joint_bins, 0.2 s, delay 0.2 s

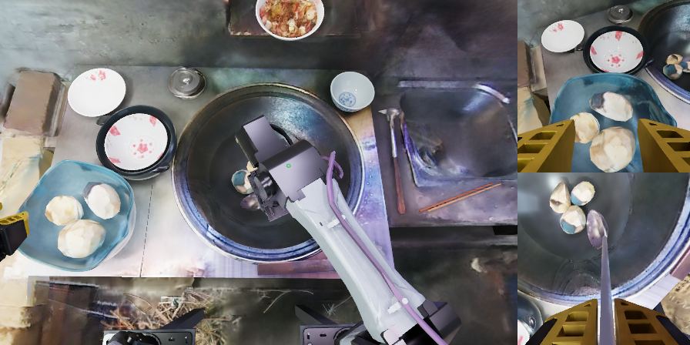R joints 30 103 99 -78 0 97, 313 -49 182, 12 6 -99, -91 -39 -14, 8. L joints 57 84 86 -74 49 69, 264 403 277, 74 -24 -62, -34 -94 -4, 43. Camera 152 -11 789, 33 -3 -94, -2 -100 2

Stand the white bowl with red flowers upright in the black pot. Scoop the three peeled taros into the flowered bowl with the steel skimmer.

127 128 128 128 128 128 0 128 128 128 128 127 127 120
